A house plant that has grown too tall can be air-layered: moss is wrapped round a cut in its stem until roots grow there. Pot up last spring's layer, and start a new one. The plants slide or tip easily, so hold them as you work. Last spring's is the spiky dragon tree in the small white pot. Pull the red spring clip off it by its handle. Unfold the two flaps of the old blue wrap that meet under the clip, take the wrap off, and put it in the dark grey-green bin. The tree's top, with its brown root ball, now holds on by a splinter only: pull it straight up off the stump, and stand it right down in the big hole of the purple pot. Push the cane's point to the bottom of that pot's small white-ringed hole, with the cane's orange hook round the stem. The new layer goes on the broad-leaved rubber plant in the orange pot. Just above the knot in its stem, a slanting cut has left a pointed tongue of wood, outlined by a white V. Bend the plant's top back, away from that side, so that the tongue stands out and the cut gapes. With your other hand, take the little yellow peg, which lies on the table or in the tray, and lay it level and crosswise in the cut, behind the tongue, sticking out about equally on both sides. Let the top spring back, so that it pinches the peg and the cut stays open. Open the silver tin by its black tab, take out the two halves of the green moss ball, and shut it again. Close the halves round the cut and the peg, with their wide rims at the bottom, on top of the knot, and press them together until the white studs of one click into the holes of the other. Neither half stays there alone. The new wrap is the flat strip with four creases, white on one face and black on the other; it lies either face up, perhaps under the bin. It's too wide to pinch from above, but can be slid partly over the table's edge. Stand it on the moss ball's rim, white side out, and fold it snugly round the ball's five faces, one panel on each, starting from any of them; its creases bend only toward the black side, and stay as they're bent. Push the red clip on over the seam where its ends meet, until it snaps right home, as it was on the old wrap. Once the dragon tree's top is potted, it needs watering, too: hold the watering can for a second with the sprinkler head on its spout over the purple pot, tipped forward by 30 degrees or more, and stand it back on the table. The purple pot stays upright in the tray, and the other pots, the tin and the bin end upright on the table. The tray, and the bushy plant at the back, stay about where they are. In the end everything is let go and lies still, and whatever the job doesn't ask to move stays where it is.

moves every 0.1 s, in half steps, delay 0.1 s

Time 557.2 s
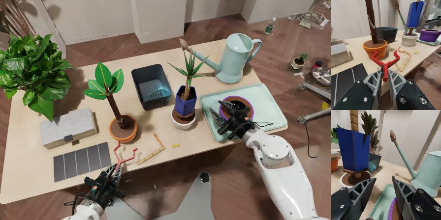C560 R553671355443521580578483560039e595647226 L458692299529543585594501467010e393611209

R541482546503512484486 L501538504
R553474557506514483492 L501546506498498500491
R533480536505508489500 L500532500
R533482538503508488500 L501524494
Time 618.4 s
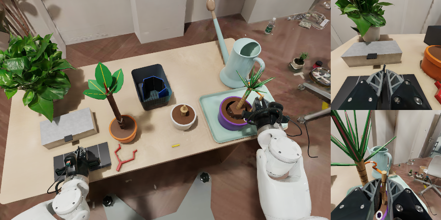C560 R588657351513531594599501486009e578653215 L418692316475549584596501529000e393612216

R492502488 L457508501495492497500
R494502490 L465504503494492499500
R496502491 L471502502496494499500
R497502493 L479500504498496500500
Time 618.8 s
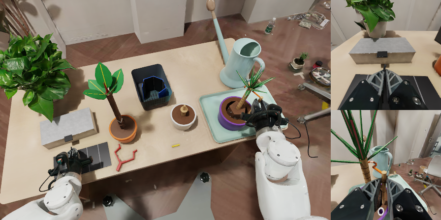C560 R587658350513531594599501486009e577652213 L412694316472553580594500533000e392611215

R496502491 L485500501
R493500486 L493496503
R491502484 L495496503
R491502484 L495496503
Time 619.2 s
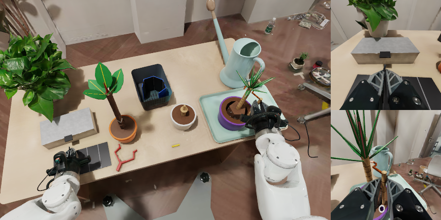C560 R586658348513531594599501486009e577652211 L411694316471553580594500534000e392610215

R493502486 L496496501
R496502491 L496498501
R499502496 L496498501
hold
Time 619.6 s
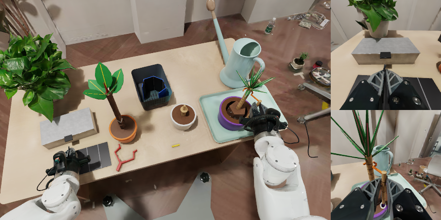C560 R585658346513531594599501486009e576651209 L410694316471553580594500534000e392611215

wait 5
R498506500 L491508521
R498512502 L484518544
R498520502 L482510555
R500524500 L482500553
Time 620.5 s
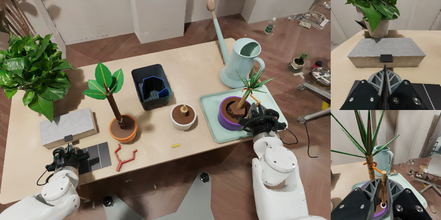C560 R585659346513531594599501486009e576651209 L407696323471554579594500534000e393612217

R500528500 L488472534
R500532498 L497450516
R500540498 L500438508
R500546498 L500434510
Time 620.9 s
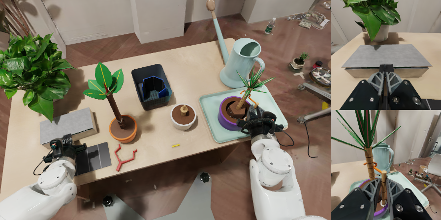C560 R585664346513531594599501486009e575651208 L405688327471554579594500534000e392610219

R500546500 L497436516
R500546498 L496438520
R500544498 L493442525
R499548494492500500491 L492450527
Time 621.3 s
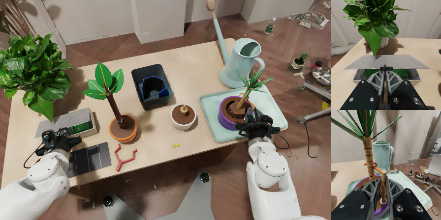C560 R585667347513527595599500486009e575651208 L404677330471554579594500534000e391606217

R498550491489502502491 L493464521
R498548491489500504491 L494474519
R498548491489500504491 L496478518
R498548489487500503491 L496480520
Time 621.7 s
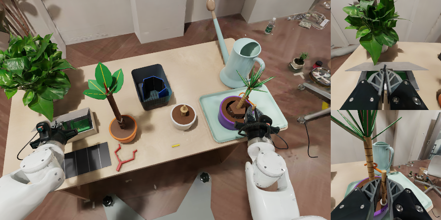C560 R585667348514526596599500486009e574651208 L403671334471554579594500534000e391605218

R498548489487500503491 L499488512
R498548489487500503491 L500492510
R498548489487500503491 L500492510
R498548489487500503491 L499488512
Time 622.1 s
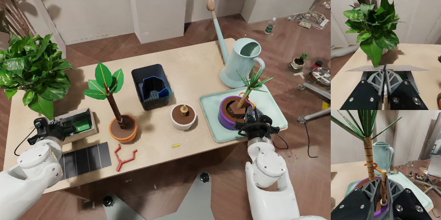C560 R585667348514526596599500486009e574651208 L402669336471553579594500534000e391605219

R498548489487500503491 L499488512
R498548489487500503491 L499488514
R498548489487500503491 L500492510
R498548489487500503491 L503496507
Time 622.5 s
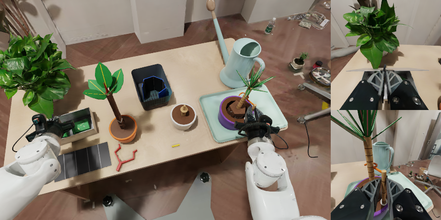C560 R585667348514526596599500486009e574651208 L401667338471553579594500534000e391605219

R498548489487500503491 L503500503
R498548489487500503491 L504500501
R498548489487500503491
R498548489487500503491
R498548489487500503491
R498548489487500503491
R498548489487500503491
R498548489487500503491
R498548489487500503491
R498548489487500503491
R498548489487500503491
R498548489487500503491
R500500500500500500491
hold
R500504500
R500506500
R500506498 L494490517
R501506496 L486482534
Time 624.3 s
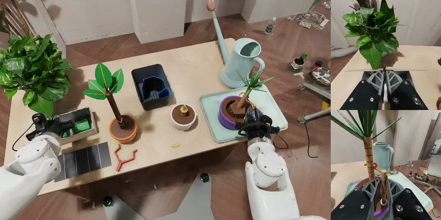C560 R585667348514526596599500486009e574651208 L401667339471554579594500534000e391605221

R501504494 L479474549
R504504493 L477478548
R503508495 L480484547
R500512498 L480488543
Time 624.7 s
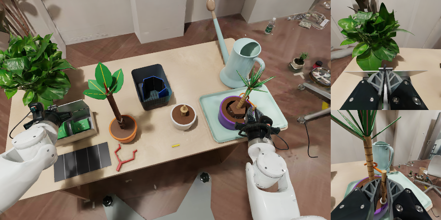C560 R586668347514526596599500486009e574651207 L398664348471553580594500534000e392607225

R500516498 L483492539
R500516498 L482494537
R500516498 L499496494496504499515
R500516500 L515498452492508498515
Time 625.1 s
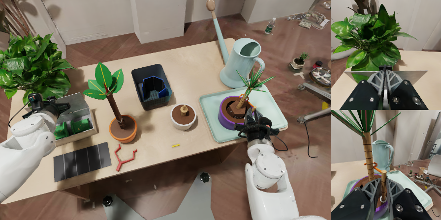C560 R586670347514526596599500486009e574651207 L396663353472554579594500533003e392607228

R500512500 L515500452494506499512
R500510500 L515526458490510498534
R500512500 L516546456484514497533
R500512500 L510554453482512496521
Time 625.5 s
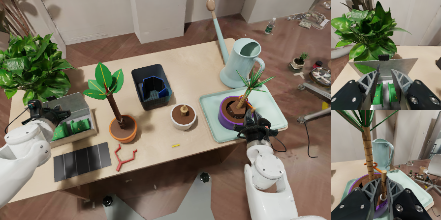C560 R586672347514526596599500486009e574651207 L400666344479560577597500525044e391604223

R500510500 L510542461486510497536
R500508500 L509536467490508498533
R500508500 L506530475492508498520
R500506500 L503526478492506498500
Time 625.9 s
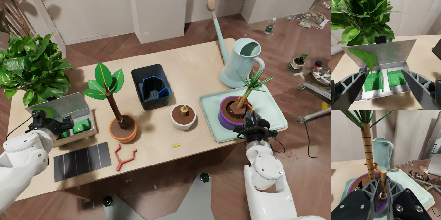C560 R586673347514526596599500486009e574651207 L403673338486566574598500519079e390603220

R500506500 L500520482492504500500
R500506500 L499516484494502501500
R500506500 L501514486496502499500
R500506500 L501516486496504499500
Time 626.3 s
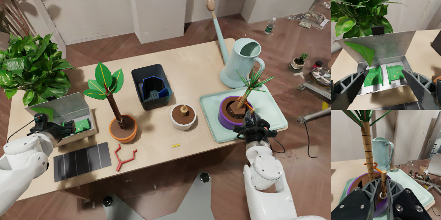C560 R586673347514526596599500486009e574651207 L404676335488568572599500517079e390603219

L498512489
R500506500 L495508493
R500510500 L495504495
R500510500 L497504495
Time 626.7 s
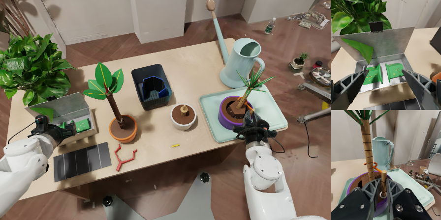C560 R586674347514526596599500486009e574651207 L404677334489569572599500515079e390602218

R500510500 L498502498
R500508500
R500508498
R500508498
R500508498
R500508498
R500508498
R500508498
R500508498
R500508498
R500508498
R500508498
R500508498498500500517 L477520493494488499500
R500508498498500500517 L454538484491476496500
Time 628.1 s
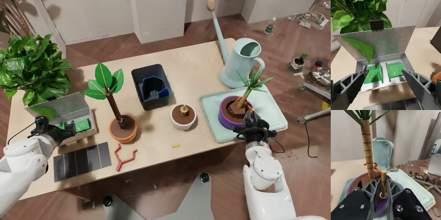C560 R586674347514526596599500486011e574651207 L402679333487570570598500519079e390603219

R500506500498500500513 L449548483491472496500
R500494502 L449550483490472498500
R495486474 L472532490494484499500
R491480447 L494510499
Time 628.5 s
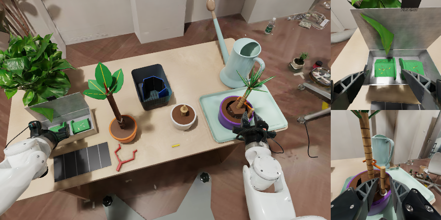C560 R585675346513526595599500486024e574650205 L392687330476575562593500536079e391605220

R520484447494494501505 L504500501
R547488463487488501505 L504500501
R570484499486484497500 L503500503
R571488524484482497500
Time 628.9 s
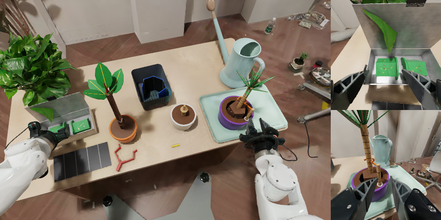C560 R591673338505534594600501494029e580646201 L392687330476575562593500536079e391605221

R570486534484484497500
R560476546489486495500
R551470556489486495500
R546468561489486495500
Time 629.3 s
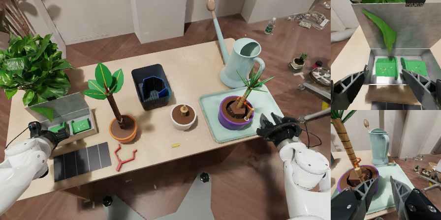C560 R602672345495545589600500505029e593643211 L392687330476575562593500536079e391605221

R539462566491488494505
R530460568493490494505
R524460569493490494500
R522460568493490494500
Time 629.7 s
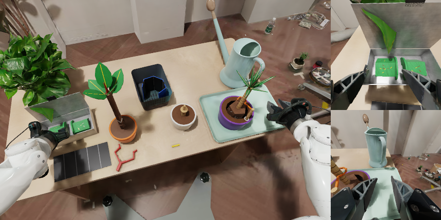C560 R608666357490552585599498513033e604639226 L392687330476575562593500536079e391605221

R522458570493490494500
R522458570493490496500
R522458570493490496510e544440581
R524456571493490494510e542432581
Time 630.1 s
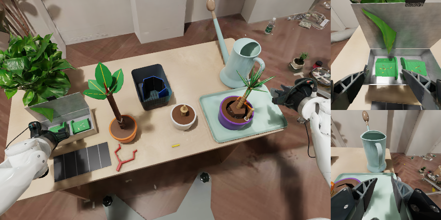C560 R612661370484558580598498521037e612631241 L392687330476575562593500536079e391605221

R524458567493490492505
R520456570492488492500
R513454572490486492500
R513446572492488492500
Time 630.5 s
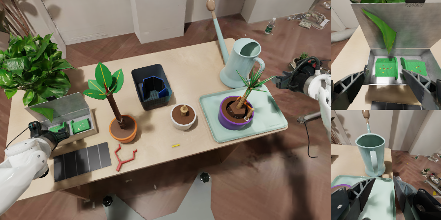C560 R614657382479565573595496531042e616620257 L392687330476575562593500536079e391605221

R491448568492488490500
R469454559490486490500
R458460550492486492500
R461468537495488495500
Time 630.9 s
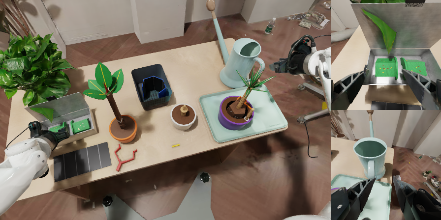C560 R610651392478574564591492541042e612612272 L392687330476575562593500536079e391605221

R464478523497490495500
R470488516497494495500
R475492511497494497500
R479492510497496497500
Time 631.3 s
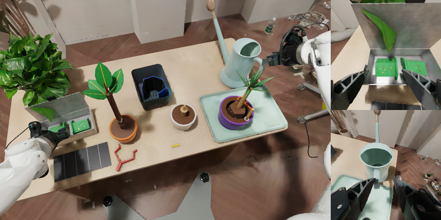C560 R604649395477576560588491546042e609609279 L392687330476575562593500536079e391605221

R484492509497496497500
R482494508
R486494507498496498500
R487494505
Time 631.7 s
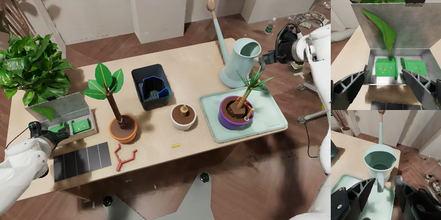C560 R601649396476578558587490549042e607608282 L392687330476575562593500536079e391605221

R489494506498498498500
R495496505
R497496503
R502496502
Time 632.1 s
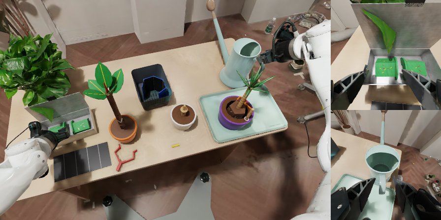C560 R599649396477579557586490549042e606608283 L392687330476575562593500536079e391605221

R500496502
R500496502
R500496502
hold
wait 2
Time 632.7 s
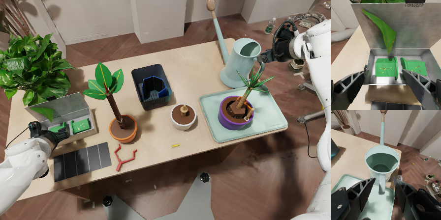C560 R599648397477579557586490549042e606606283 L392687330476575562593500536079e391605221

hold
Re513474495
Re524446491
R515496497e526430491
R519494498e522424494
R525484506505504497500e515416495
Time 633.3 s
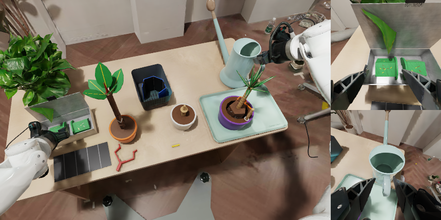C560 R595652395474581553585493553042e608599283 L392687330476575562593500536079e391605221

R534472512509508498500e511402498
R541472511509510498500e504388499
R547474510509512498500e495378503
R553474510509514498500e484366507
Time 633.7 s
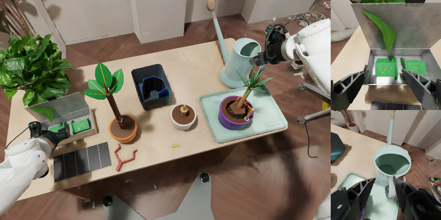C560 R592652395472581552583492556042e608591284 L392687330476575562593500536079e391605221

R559472509509516498500e470358514
R572470509509518498500e457350517
R584466510511522498500e442346522
R598460511511524496500e426346529
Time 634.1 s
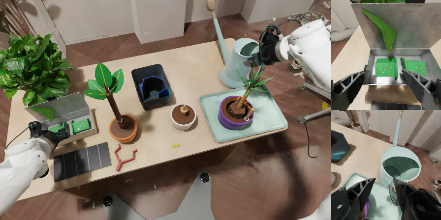C560 R586654395468581549580495560042e605583287 L392687330476575562593500536079e391605221

R612452514513528495500e427356525
R623446519516530493500e437372519
R635436521516532491500e446388511
R640430526519534490500e458404503
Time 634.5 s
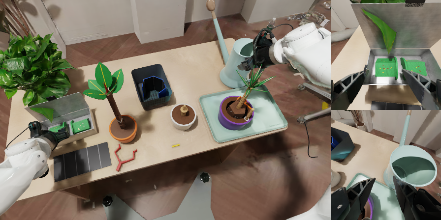C560 R582657393466582546579498562042e600575290 L392687330476575562593500536079e391605221

R637428528521532490500e472420496
R625430527520530492500e483438492
R607440523518526494500
R582454518513522497500
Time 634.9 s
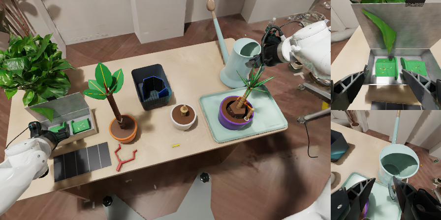C560 R591653394472582551582493557042e595568292 L392687330476575562593500536079e391605221

R564466516512520501500
R564468518512520501500
R564468518512520501500
R564468516512520501500
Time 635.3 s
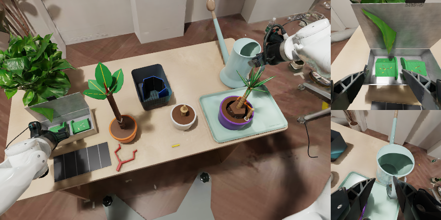C560 R593651395473581553583492555042e595566291 L392687330476575562593500536079e391605221

R547478508508514500500
R528488504504508501500
R514494503
R510496502
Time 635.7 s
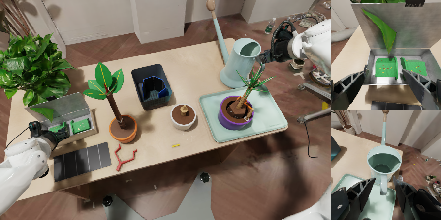C560 R599648396476579556586490550042e596565290 L392687330476575562593500536079e391605221

R506500501
hold
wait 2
R500522502 L496512509
R499544506 L491526521
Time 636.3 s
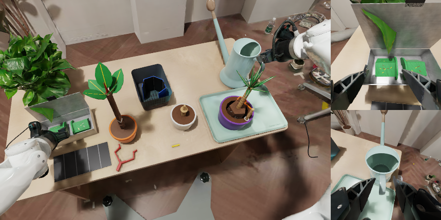C560 R599649397476578557586490549042e596567291 L392688331477575562594500535079e391606222

R495562505498498500494 L489530522
R492564507498498500494 L489528520
R490556508498498500493 L492524519
R490548508 L494522517
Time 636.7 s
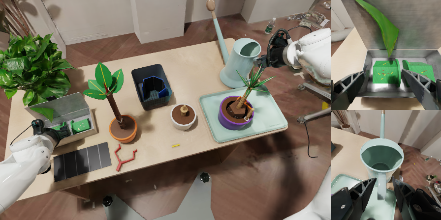C560 R599660399476579557586490550036e594573294 L390693336477575562593500536079e393610226

R490536510498498500494 L495522515
R490528510498498500495 L495520515
R492516507500500500467 L496512509500500500475
R493508503500500500469 L497504503500500500475
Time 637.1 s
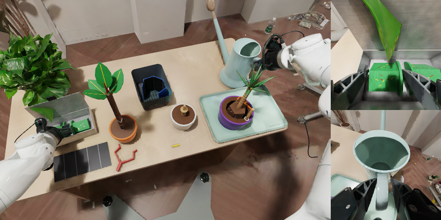C560 R598665401476579557586490550018e592578296 L390697338477575562593499535069e394612229

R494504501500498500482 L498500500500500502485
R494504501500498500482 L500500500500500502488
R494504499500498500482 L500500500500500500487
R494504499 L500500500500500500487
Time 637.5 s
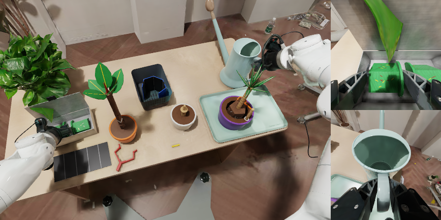C560 R598665401476578557586490550018e592579297 L389697338476574562593500536068e394612229

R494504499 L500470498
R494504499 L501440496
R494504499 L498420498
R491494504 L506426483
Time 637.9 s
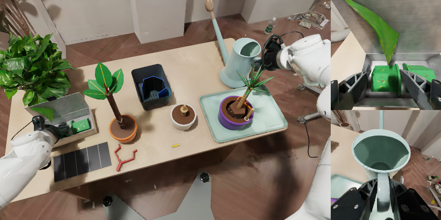C560 R598665401476578557586490550018e592579297 L390688337476575562593500536056e392608226

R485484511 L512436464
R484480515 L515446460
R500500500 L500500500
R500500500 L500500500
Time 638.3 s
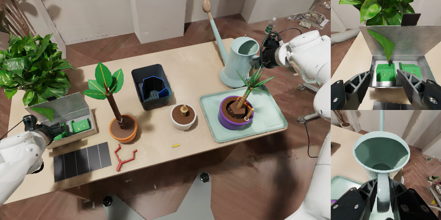C560 R596663402476579557585490551018e591579297 L391679333476574563594500535055e390603220

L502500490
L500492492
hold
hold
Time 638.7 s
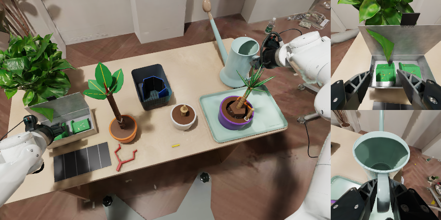C560 R596663402476579557586490550018e591579297 L392680332476575562594500535055e390604221

hold
L497518497500498500513
L497540497500496500513
L499556496498496500523
L501558496498496500516
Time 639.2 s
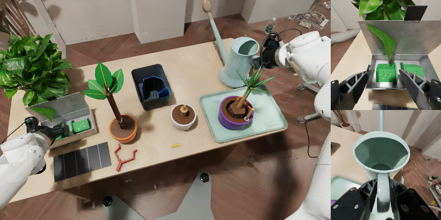C560 R596663402476579557586490551018e591578297 L391685332475574562593500538073e391605222

L497546503498498500508
L495536511
L490528516
L490526516
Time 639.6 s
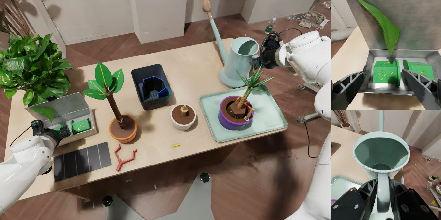C560 R596663402476579557586490551018e591578297 L390692334474575562592500538081e393609225

L492524517
L494524517
L498514510500500500473
L500506502500500500473
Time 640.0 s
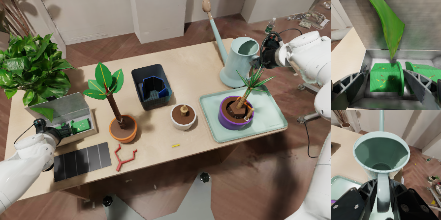C560 R596663402476579557586490551018e591578297 L389696337474575561592500539071e394612228

L500502500500500500484
L500502500500500500488
L500502500500500500487
L500502500500500500487
R496488507 L500490500
R490474516 L500476500
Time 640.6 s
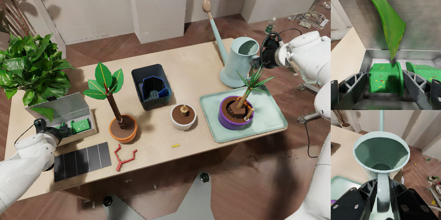C560 R596663402476579556586490551018e590578297 L389696337475575561592500539068e394611228

R489462520 L498456502
R493458523 L495444505
R499450516 L497438505
R502444511 L497436503
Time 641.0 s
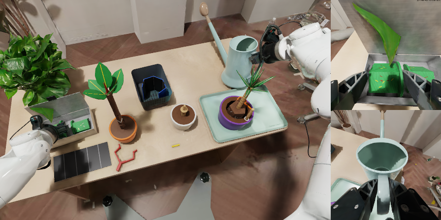C560 R594657404476580555586491551018e589576298 L389688337475575561592500539068e392608226

R500438508 L502442492
R503440507 L506446483
R505460505 L505470487
R505480505 L500484498
